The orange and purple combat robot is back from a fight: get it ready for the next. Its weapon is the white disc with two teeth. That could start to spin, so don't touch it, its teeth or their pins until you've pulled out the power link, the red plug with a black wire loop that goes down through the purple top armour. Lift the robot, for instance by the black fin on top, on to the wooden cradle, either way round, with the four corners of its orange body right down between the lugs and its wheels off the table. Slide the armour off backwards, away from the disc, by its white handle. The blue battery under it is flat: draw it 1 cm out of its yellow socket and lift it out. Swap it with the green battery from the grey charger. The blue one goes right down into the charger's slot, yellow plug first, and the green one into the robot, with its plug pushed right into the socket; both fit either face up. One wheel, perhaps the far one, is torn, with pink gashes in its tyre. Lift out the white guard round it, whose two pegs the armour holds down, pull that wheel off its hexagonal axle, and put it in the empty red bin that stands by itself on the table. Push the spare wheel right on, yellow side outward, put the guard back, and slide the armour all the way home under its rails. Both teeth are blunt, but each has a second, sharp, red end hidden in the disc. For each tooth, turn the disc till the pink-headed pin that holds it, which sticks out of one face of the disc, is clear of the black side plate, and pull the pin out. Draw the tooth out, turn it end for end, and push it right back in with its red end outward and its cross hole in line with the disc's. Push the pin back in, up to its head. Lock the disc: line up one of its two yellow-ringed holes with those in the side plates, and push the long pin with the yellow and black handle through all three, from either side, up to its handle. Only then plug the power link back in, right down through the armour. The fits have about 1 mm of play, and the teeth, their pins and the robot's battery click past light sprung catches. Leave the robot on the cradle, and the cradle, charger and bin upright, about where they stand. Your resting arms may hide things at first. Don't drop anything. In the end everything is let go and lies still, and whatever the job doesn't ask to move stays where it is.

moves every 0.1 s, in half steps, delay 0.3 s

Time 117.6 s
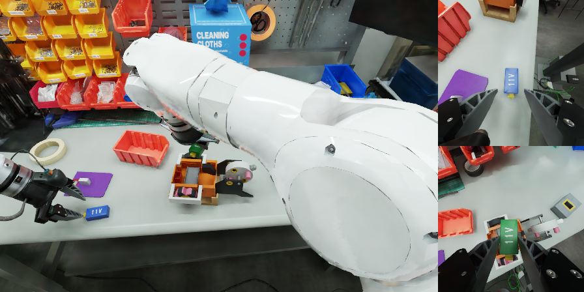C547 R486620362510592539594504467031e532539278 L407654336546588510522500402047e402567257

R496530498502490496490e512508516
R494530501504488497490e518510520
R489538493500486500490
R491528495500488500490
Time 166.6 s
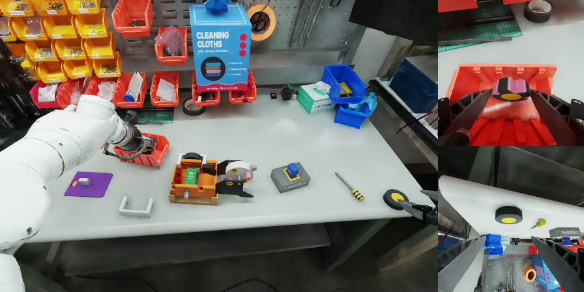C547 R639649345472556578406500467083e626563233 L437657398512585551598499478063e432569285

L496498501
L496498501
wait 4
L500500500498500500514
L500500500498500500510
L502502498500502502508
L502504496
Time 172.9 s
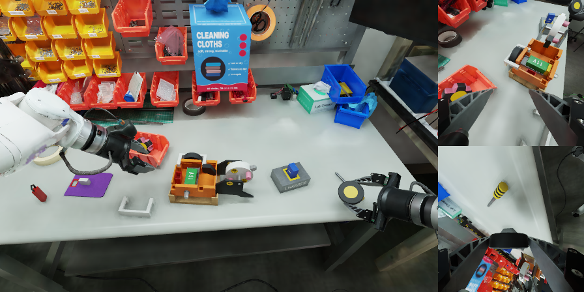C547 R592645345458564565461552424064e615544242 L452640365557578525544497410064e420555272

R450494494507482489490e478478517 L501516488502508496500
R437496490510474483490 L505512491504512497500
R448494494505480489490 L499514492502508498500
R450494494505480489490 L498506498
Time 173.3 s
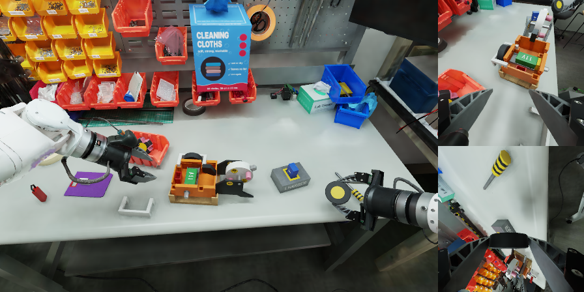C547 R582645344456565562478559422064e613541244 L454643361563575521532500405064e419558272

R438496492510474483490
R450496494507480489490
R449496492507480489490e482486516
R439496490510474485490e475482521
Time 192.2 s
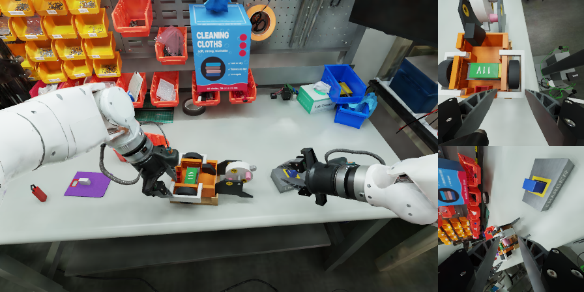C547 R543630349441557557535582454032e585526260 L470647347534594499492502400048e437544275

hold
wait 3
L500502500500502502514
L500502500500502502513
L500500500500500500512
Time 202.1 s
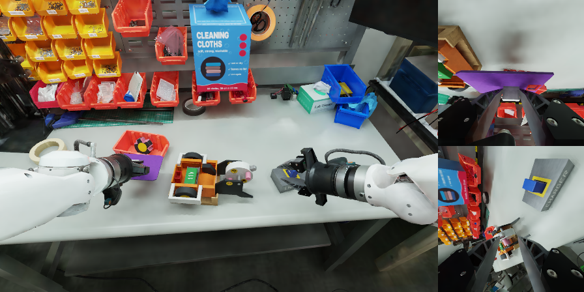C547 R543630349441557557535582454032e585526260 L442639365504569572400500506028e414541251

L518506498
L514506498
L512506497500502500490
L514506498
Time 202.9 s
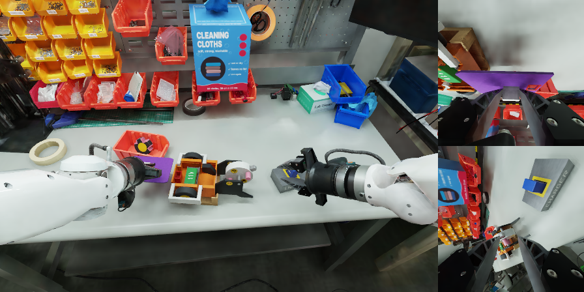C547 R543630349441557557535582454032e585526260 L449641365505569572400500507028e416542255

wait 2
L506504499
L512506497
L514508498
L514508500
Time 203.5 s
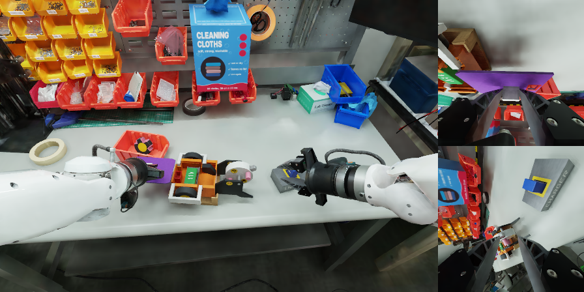C547 R543630349441557557535582454032e585526260 L450642365505569572400500507028e417542256

L510504499
L508502499
L510500499
L514500498
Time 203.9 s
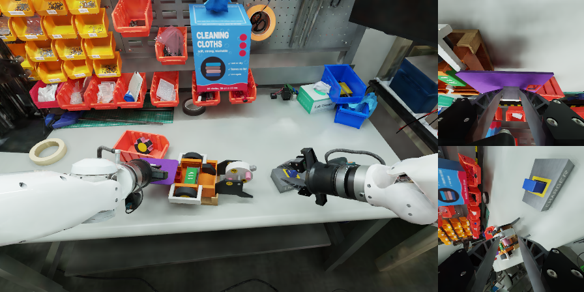C547 R543630349441557557535582454032e585526260 L453643365505570572400500507028e418542257

L510500497
L510502499
L512502499
L510500499
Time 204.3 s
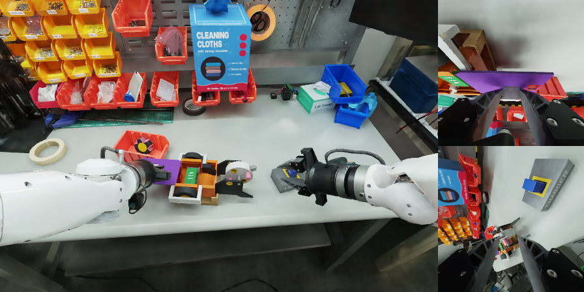C547 R543630349441557557535582454032e585526260 L455643365505569572400500507028e419542258

L510500499
L512500497
L512500497
L512500499
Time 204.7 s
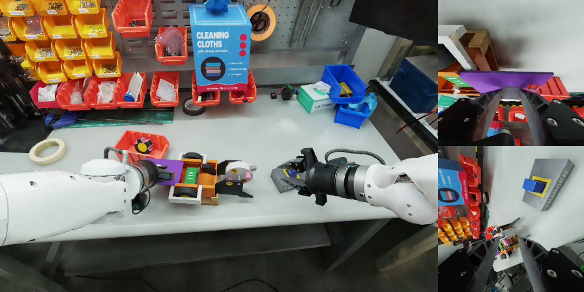C547 R543630349441557557535582454032e585526260 L456643365505570572400500507028e419542259

L514500500
L510500499
L504500499
hold
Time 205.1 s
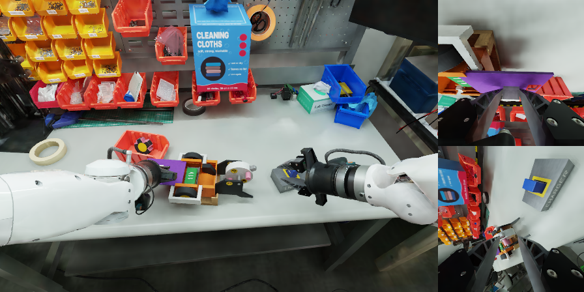C547 R543630349441557557535582454032e585526260 L459643364505570572400500507028e420541260

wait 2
L524500499
L549500498
L567500494
L563500494
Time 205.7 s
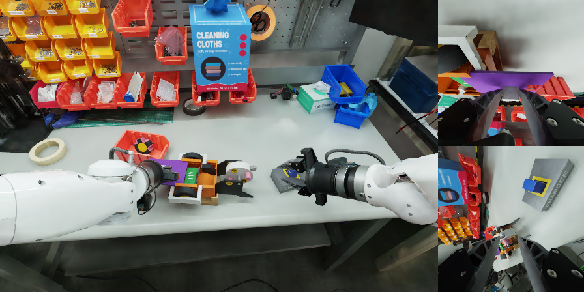C547 R543630349441557557535582454032e585526260 L460643364504569572400500506028e422541261

L545500495
L534500498
L532500498
L532500498
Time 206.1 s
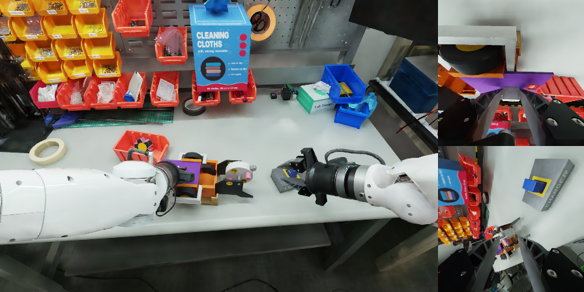C547 R543630349441557557535582454032e585526260 L471643363505570572400500507028e426541264

L524500499
L520500500
L512500501
L510500501
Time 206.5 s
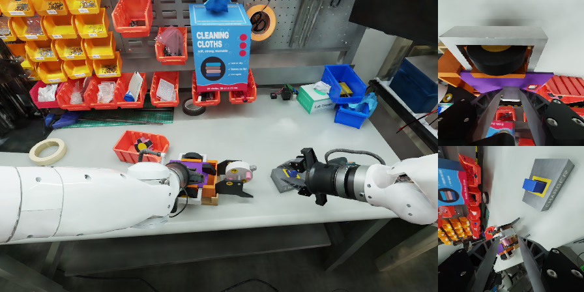C547 R543630349441557557535582454032e585526260 L477643363505569572400500507028e430540267

L510500499
L514500500
L516500500
L510500501
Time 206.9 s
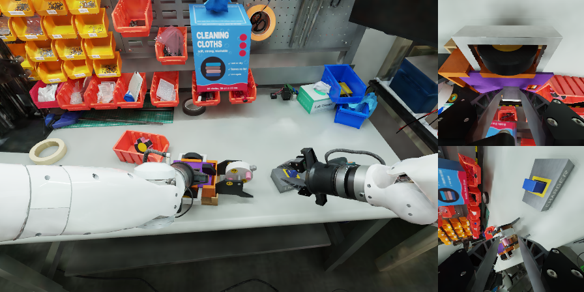C547 R543630349441557557535582454032e585526260 L480643363505569572400500507028e431540268

L504500500
hold
hold
hold
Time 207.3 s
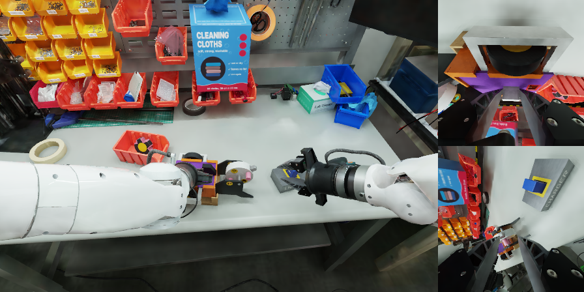C547 R543630349441557557535582454032e585526260 L481643363505569572400500507028e432540269

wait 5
L502500500500500500514
L502500500500500500509
L502500500500500500507
L494502501
L494502501
L496500501
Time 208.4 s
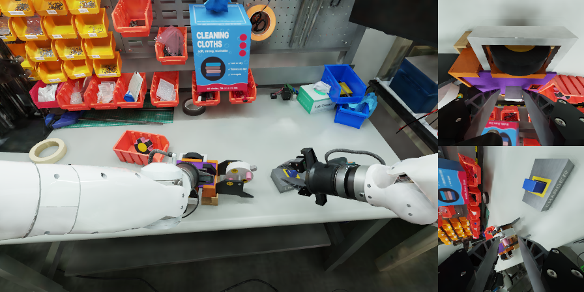C547 R543630349441557557535582454032e585526260 L483643363506569572400500508036e433541269

L494484481
L493468461
L501454446496502500488
L509450441490502499488
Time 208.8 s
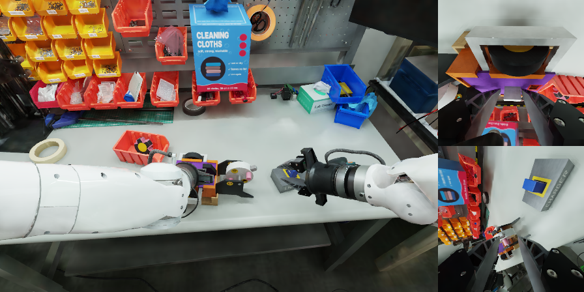C547 R543630349441557557535582454032e585526260 L482643362505570572400500507036e432539267

L537454460484502496493
L561464479478502495500
L563470492480502498500
L566474500480502498500
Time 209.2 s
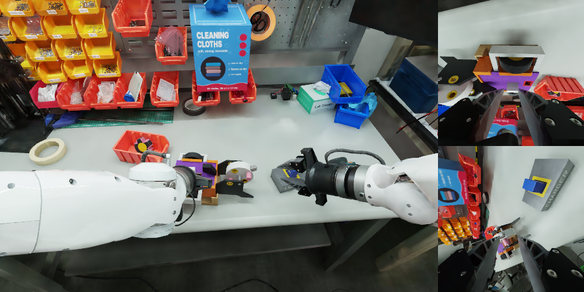C547 R543630349441557557535582454032e585526260 L484635350506575566400501507025e430535260

L570482501478502497500
L572482505478502497500
L572484505478502497500
L570486507478502495500
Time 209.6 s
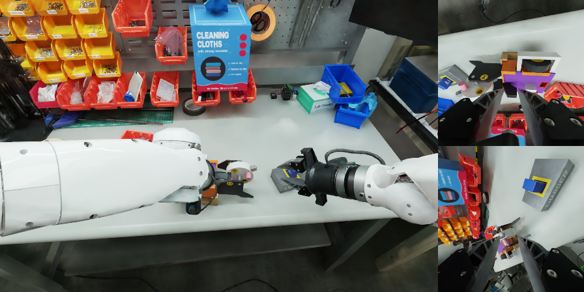C547 R543630349441557557535582454032e585526260 L497631349508585552400505508025e437533263

L562488506482502496500
L539492507490500499500
L534494504490500499500
L532496502488500499500
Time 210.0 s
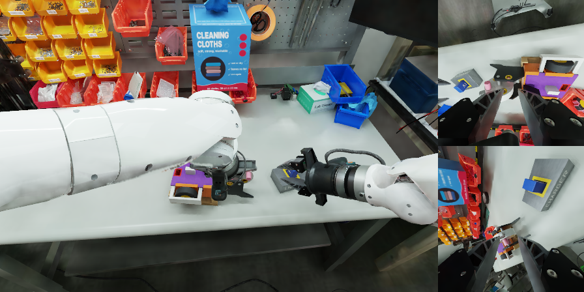C547 R543630349441557557535582454032e585526260 L510629349510592537401508508025e447534268

L530494504490500499500
L524494503494500499500
L520496500494500499500
L514498500
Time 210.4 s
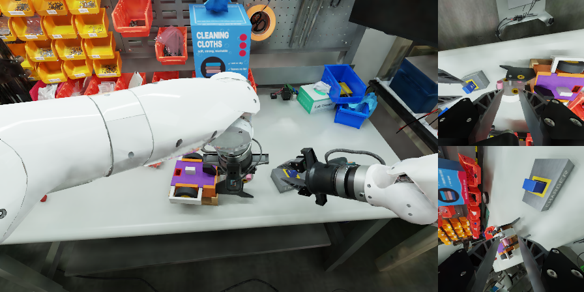C547 R543630349441557557535582454032e585526260 L516628349511595530401509507025e453536272

L514498502496502500500
L514498500496502500500
L516496498494500499500
L514496498
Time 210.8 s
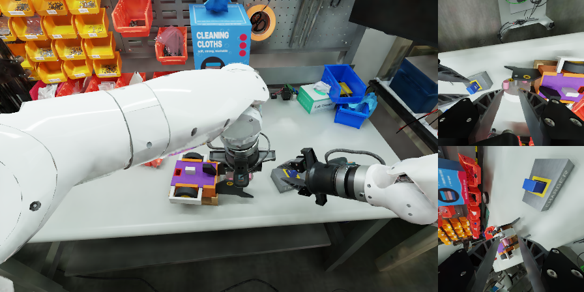C547 R543630349441557557535582454032e585526260 L519627349511596527401510508025e457537274

L510498501
hold
hold
hold
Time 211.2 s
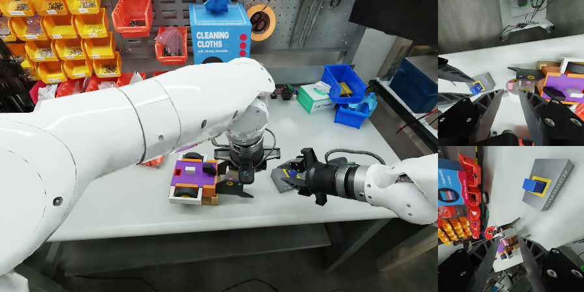C547 R543630349441557557535582454032e585526260 L522627349512596525401510507025e459538275

hold
L503520504
L505534509
L503534508498500500500
L501526508
L501524508
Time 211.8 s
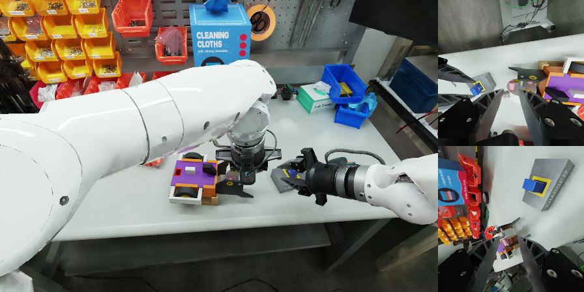C547 R543630349441557557535582454032e585526260 L523630350512596524401510507025e459539276

L501522506
L499518506
L499512506
L500512504
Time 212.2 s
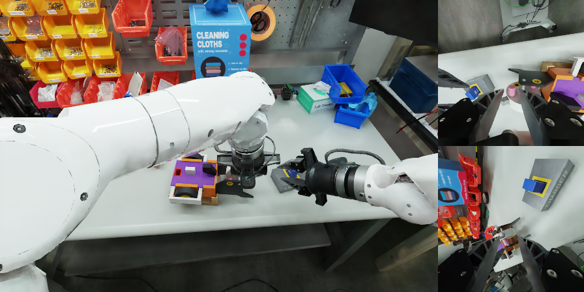C547 R543630349441557557535582454032e585526260 L523635351512596524401511507025e460542278

L500512504
L500514504
L500512504
L500506504500500500475
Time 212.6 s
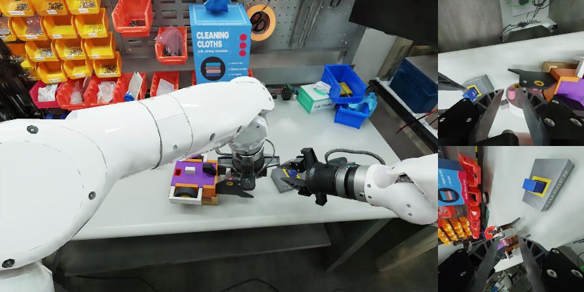C547 R543630349441557557535582454032e585526260 L524637351512596524401511507025e461543279

L498502504500500500475
L498500502500500502488
L498500502500500502488
L500500502500500500488
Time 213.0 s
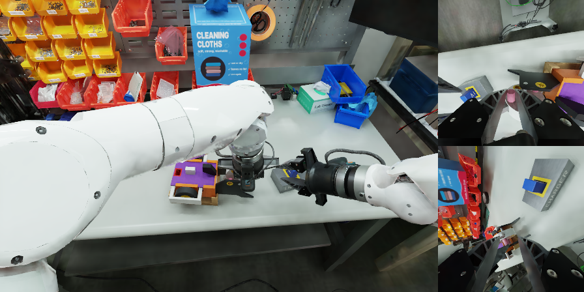C547 R543630349441557557535582454032e585526260 L524639352512596523401511507013e461544279

hold
hold
hold
hold
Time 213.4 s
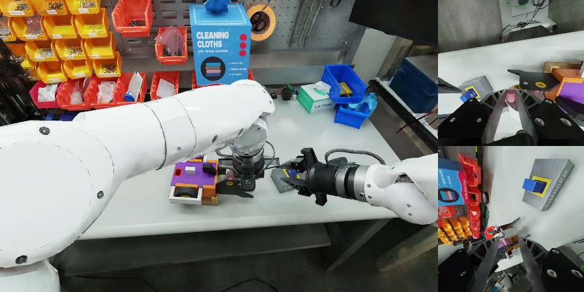C547 R543630349441557557535582454032e585526260 L524639352512597523401510507013e461543279

L497500488
L497500475
L496500465
L496502463
R492500501513500494500 L487490462
R482502500526500489500 L476480463499500496490
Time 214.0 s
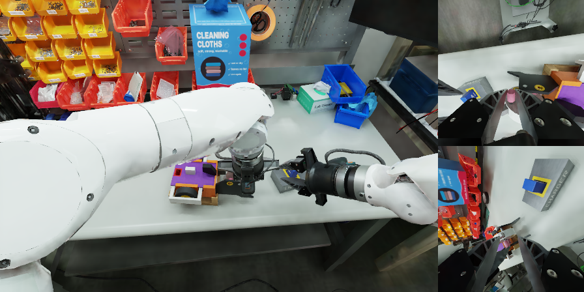C547 R543630349441557557535582454032e585526259 L523639349512596524401511507013e459542278

R469504492529498490500 L460476481500500482490
R467506492532498488500 L448482494497502471490
R467508492530498486500 L441488501496500469490
R469510490526500487500 L454494500497500471490
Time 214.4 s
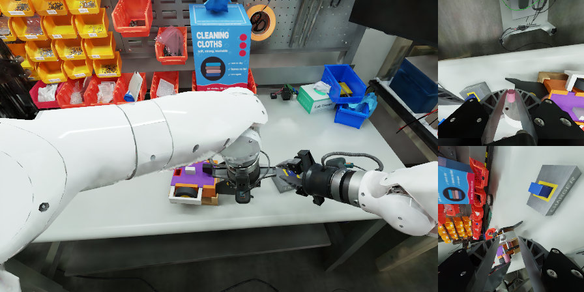C547 R541630350445551566540586467032e585526260 L519636343518596524402516507013e451539274

R477508493517500492500 L466500498496500479490
R481508494513500494500 L474500497496500483490
R484502498515500494500 L478496499498500486490
R483504494511500493500 L478498499499500488490
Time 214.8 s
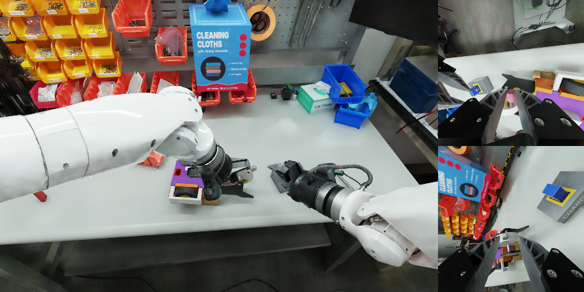C547 R536631349450542575548586483032e583528264 L509634344536591522407535507013e433541270

R488504497509500495500 L484498498499500490490
R488504497509500495500 L488500497497502490490
R492504497 L494500497499502494490
R491502495504500499500 L492500501499500494490
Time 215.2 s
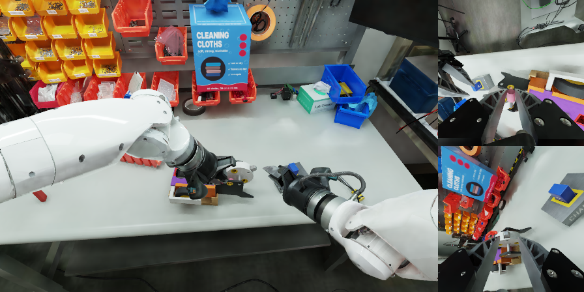C547 R534631350452537580552585491032e583529268 L505633345544587522410543507013e426545268

R494500499506500497500 L490496501499500492490
R490504497506500497500 L486498502499500492490
R494502497 L492498501
R495504495
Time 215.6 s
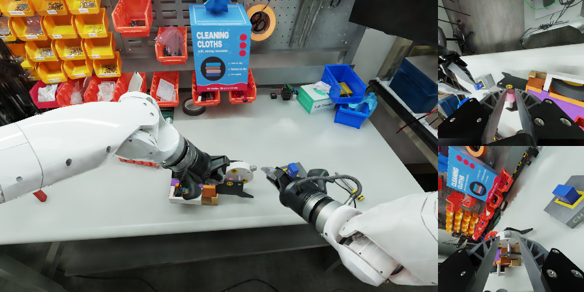C547 R533632349454535582554584495032e582531270 L503632345548585521413548507013e422547267

R498500500
hold
hold
hold
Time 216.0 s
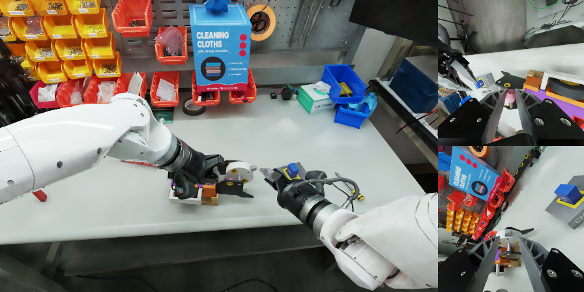C547 R532632349454534582555584496032e581531272 L501632345550584521413550507013e420548266

R490504515499502494500
R483508526499502488500
R479504524501498490500
R486506518
R490506519500500496500
R492508517
R490504515
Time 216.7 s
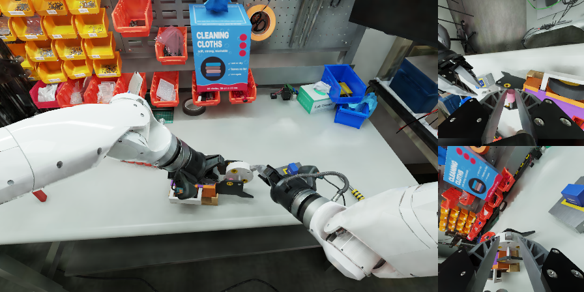C547 R529633354456536582559580496032e578531273 L501632345550584521413550507013e420548266

R495504509
R495504509
R497506512
R494506513
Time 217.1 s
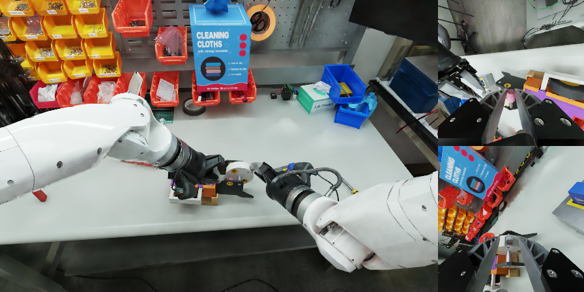C547 R527634356457537582560580496032e577532276 L502632345550584521413550507013e420548266

R497504508500500500468
R500502504498500500468
R500502502498500500481
R500500500500500498489
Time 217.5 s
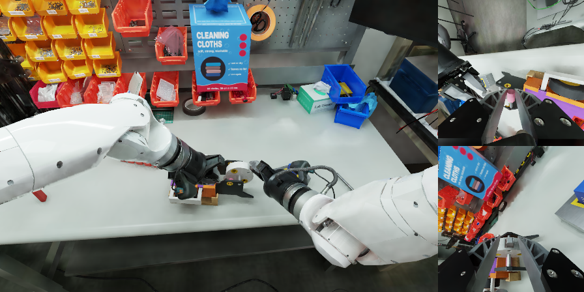C547 R526635358457537582560580496019e576533277 L502632345550584521413550507013e420548266

R500500500500500498489
R500500500500500500489
hold
hold
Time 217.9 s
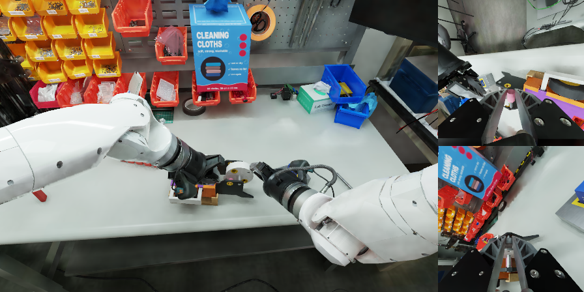C547 R526635359457537582561579495011e576533276 L502632345550584521413550507013e420548266

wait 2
R514490500
R527480497
R536474498
R536474498
R530480500
R522486499
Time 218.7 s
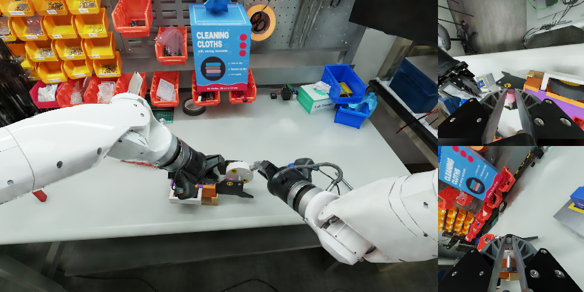C547 R530632358457537582560580496011e577531273 L502632345550584521413550507013e420548266

R512494497
R506496501
R500498500
hold
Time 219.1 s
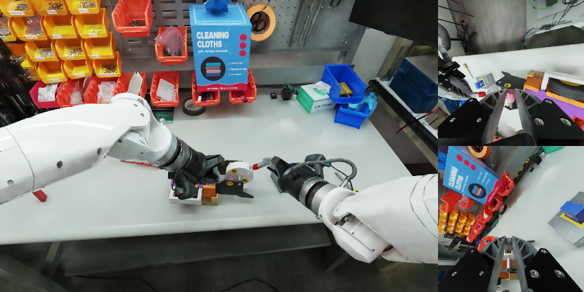C547 R535629358457537582560580495011e578528269 L502632345550584521413550507013e420548266

hold
R517506496491502509490
R533514492480504518490
R549514494473506521490
R549512494473506521490
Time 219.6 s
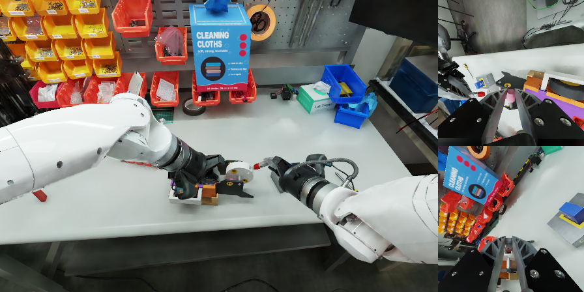C547 R535630357456539581558581493011e580528268 L502632345550584521413550507013e420548266

R553512496473508521490
R551514494471508521490
R553514494472508519490
R553512494472510519490
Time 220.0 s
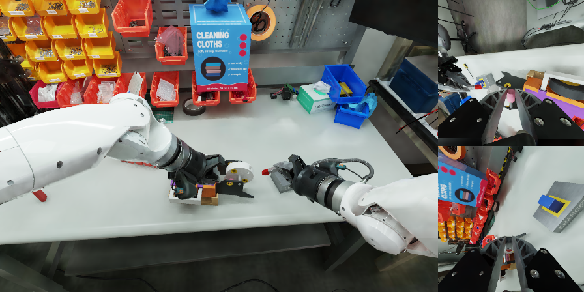C547 R544633355451548573544586473011e585529264 L502632345550584521413550507013e420548266

R553512494470510518490
R551514494470510518490
R551514496472512517490
R551518494470512516490
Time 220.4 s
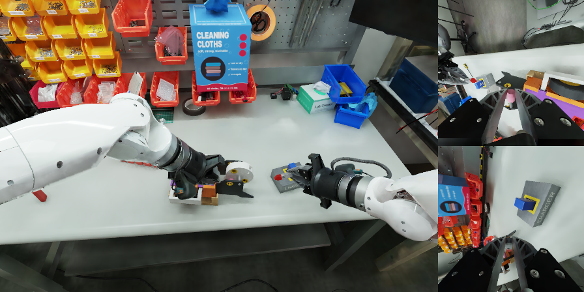C547 R553637352447556564529582452011e590530263 L502632345550584521413550507013e420548266

R551518492468512514490
R551518494468512514490
R549518492468512512490
R551518492468514512490
